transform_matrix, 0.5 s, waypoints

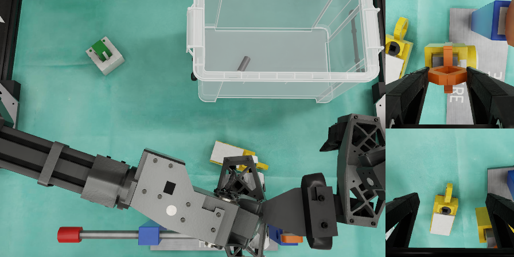R -102 -218 151, 2 7 -100, -99 12 -1, 63. L -159 -94 138, 2 -35 -94, -100 -5 0, 34. Camera -132 2 687, 19 1 -98, 1 -100 -1
right matrix: -0.118 -0.993 0.020 -0.102 -0.990 0.119 0.072 -0.218 -0.074 -0.012 -0.997 0.151; gripper: 0.063
left matrix: 0.047 -0.999 0.018 -0.159 -0.936 -0.051 -0.349 -0.094 0.350 -0.001 -0.937 0.138; gripper: 0.034

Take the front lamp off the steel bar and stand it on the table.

right matrix: -0.145 -0.989 0.032 -0.089 -0.986 0.147 0.084 -0.225 -0.087 -0.020 -0.996 0.142
left matrix: 0.800 -0.563 0.207 -0.106 -0.544 -0.827 -0.143 0.005 0.251 0.001 -0.968 0.132; gripper: 0.022
